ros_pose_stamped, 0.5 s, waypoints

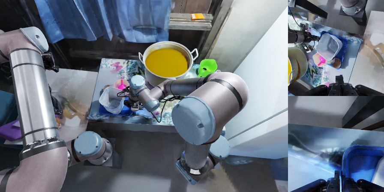R 279 122 28, -1 15 -99, -3 99 15, 5. L 287 448 421, 21 -36 -91, -23 88 -40, 0. Camera -163 18 969, 50 3 -87, 2 -100 -2
right_pose: {position: {x: 0.2793, y: 0.1221, z: 0.0278}, orientation: {x: 0.013, y: -0.997, z: -0.077, w: 0.002}}
right_gripper: {position: 0.0048}
left_pose: {position: {x: 0.2875, y: 0.4479, z: 0.4215}, orientation: {x: -0.137, y: 0.967, z: -0.198, w: 0.080}}
left_gripper: {position: 0.0004}

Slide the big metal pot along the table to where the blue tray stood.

right_pose: {position: {x: 0.2786, y: 0.1218, z: 0.0291}, orientation: {x: 0.013, y: -0.997, z: -0.078, w: 0.002}}
right_gripper: {position: 0.0222}
left_pose: {position: {x: 0.2875, y: 0.4478, z: 0.4217}, orientation: {x: -0.137, y: 0.967, z: -0.198, w: 0.080}}
left_gripper: {position: 0.0005}
